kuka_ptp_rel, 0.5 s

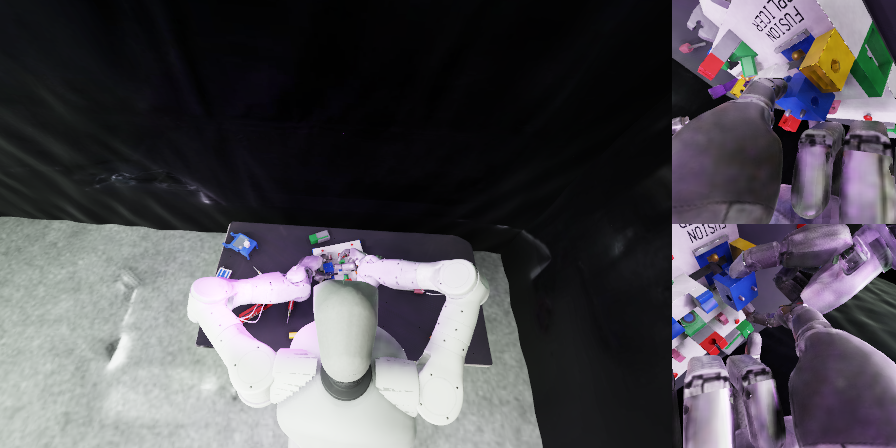R joints 115 -21 -44 100 -9 -32 -18, 459 43 164, -2 73 -68, -84 36 42, 29, tips -40 -75 199, -36 -111 197, -18 -75 99, 1 -78 91, 19 -87 80. L joints 86 -49 -24 105 -75 -22 -39, 463 84 92, 16 -48 -86, 95 32 0, 38, tips -45 73 198, -45 122 199, -17 75 101, 3 76 93, 21 82 84. Camera -86 36 1324, 53 2 -85, 8 -100 2

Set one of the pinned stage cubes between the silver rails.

R: GRIP(31.7)
L: PTP_REL {A1 3.53, A2 0.94, A3 -4.98, A4 1.28, A5 1.75, A6 -3.09, A7 -0.31}
L: GRIP(33.2)
